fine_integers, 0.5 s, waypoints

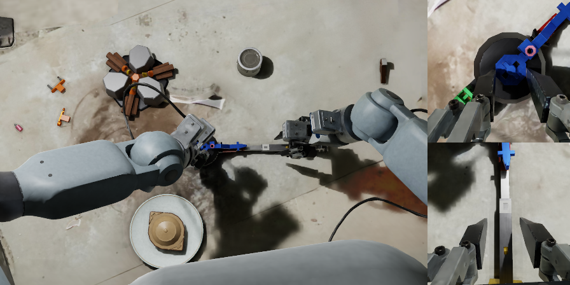R 326 -166 50, 5 53 -85, 99 -10 0, 35. L 346 19 56, 22 -27 -94, -76 -65 1, 31. Camera 117 19 1204, 20 -3 -98, -14 -99 0
32553,-16596,4971,-20135,-18124,-5736,3544,34592,1939,5634,26823,-12337,4735,3057

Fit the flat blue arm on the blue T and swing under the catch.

32553,-16596,4971,-20131,-18125,-5743,3441,34591,1935,5633,26752,-12328,4757,4160
